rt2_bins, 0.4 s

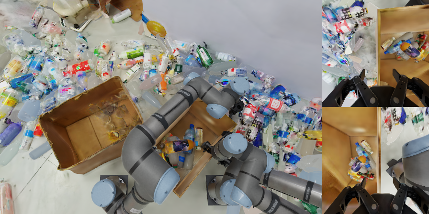R 167 -220 382, -8 7 -99, -66 -75 0, 88. L 449 -258 383, 9 9 -99, -71 70 0, 87. Camera 70 36 1444, 32 0 -95, 0 -100 0

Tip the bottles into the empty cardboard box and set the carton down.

0 128 128 108 128 130 128 120 128 128 107 127 129 129 120
